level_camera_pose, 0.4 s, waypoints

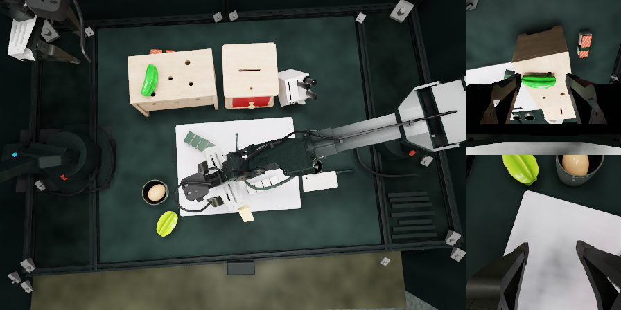R -69 644 6, -56 79 -26, -39 2 92, 55. L -328 489 299, 38 92 -5, 14 -1 99, 54. Camera 734, 0 99 14, 100 0 0
R483661251444579474461502592055 L418622325538592495514499599054

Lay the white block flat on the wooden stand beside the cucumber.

R522662254458590487470500595055 L418622325538592495514499599055
